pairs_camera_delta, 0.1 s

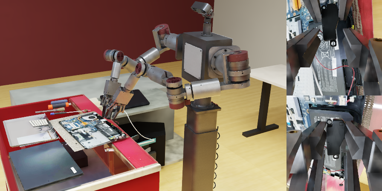R -210 115 1938, -21 98 -4, 78 19 60, 24. L -184 116 1903, -48 72 50, 84 20 51, 31. Camera 839, 0 -94 -34

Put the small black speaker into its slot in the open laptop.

R: position x=-24 y=-19 z=+38 rotation rx=+2.8 ry=+0.7 rz=-1.5 grip=-24 | L: position x=+15 y=-4 z=-26 rotation rx=-0.1 ry=-0.5 rz=-0.3 grip=+1
